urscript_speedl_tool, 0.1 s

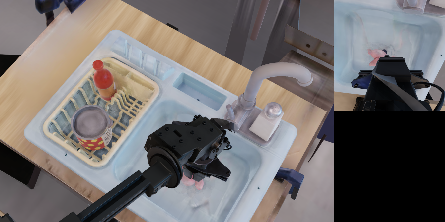R 44 645 193, -1 100 -1, 92 1 -40, 1. Camera 738, 0 91 42, 100 0 0

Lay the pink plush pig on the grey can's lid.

speedl(in_tool([-0.001, 0.004, -0.004, 0.00, 0.00, 0.00]), a=5)
rq_move(255)
